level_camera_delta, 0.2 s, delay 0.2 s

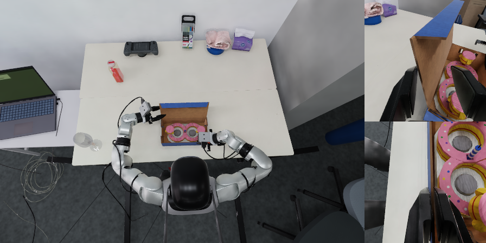R 86 948 192, -71 70 -4, -2 3 100, 3. L -97 850 324, 90 26 35, 39 -13 -91, 40. Camera 1016, 0 95 31, 100 0 0

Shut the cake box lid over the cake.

R498499503502500501497 L504501474529521513488
